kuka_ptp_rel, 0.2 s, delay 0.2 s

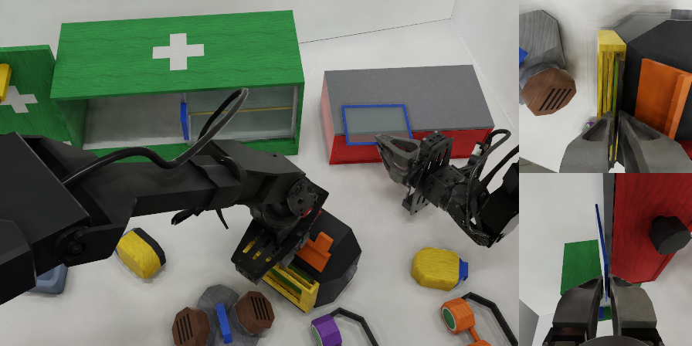R joints -1 43 48 -32 -83 94, 425 -178 95, 84 53 -12, -16 2 -99, 4. L joints -50 15 26 -2 45 -97, 228 0 107, 1 -6 -100, 72 -70 5, 3. Camera -104 59 826, 55 -4 -83, -7 -100 0

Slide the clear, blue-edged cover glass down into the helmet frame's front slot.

R: GRIP(0.0)
L: PTP_REL {A1 0.27, A2 0.06, A3 -0.35, A4 -0.59, A5 0.64, A6 0.64}
L: GRIP(17.6)
